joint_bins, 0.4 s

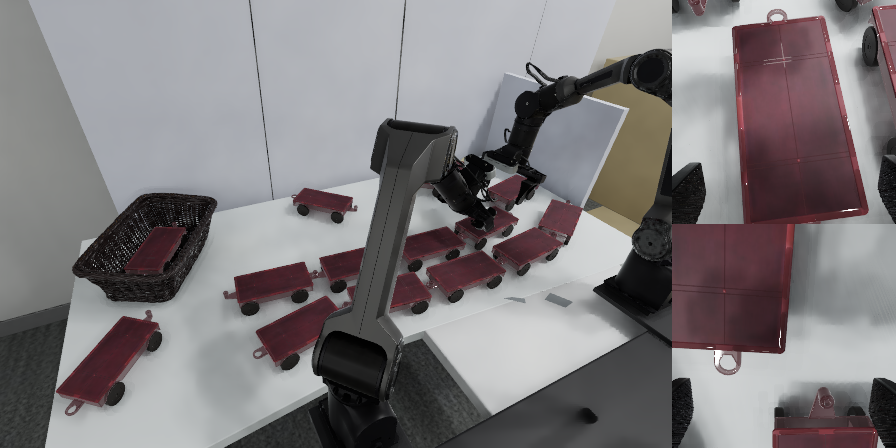R joints 0 106 -69 5 56 -105, 344 -292 84, 0 9 -100, 98 19 2, 93. L joints -48 129 -90 -50 31 81, 296 -157 78, 4 -66 -75, -100 -3 -2, 93. Camera -229 435 569, 74 -33 -58, -41 -91 0

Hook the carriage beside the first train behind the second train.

119 137 111 103 130 130 240 119 147 104 93 115 143 239
